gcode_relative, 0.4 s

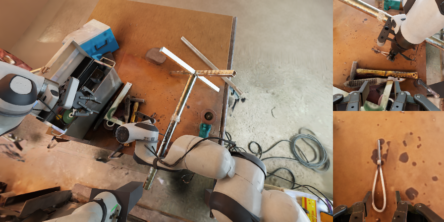R 463 210 16, 31 -13 -94, -36 -93 1, 43. L 477 414 300, 1 -55 -84, -100 0 -1, 47. Camera 266 43 934, 33 5 -94, 9 -100 -3

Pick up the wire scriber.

T1 G91 G1 X0.0 Y0.4 Z0.0 A0.0 B0.0 C0.0 S42.1
T2 G91 G1 X0.0 Y0.0 Z0.0 A0.0 B0.0 C0.0 S47.5
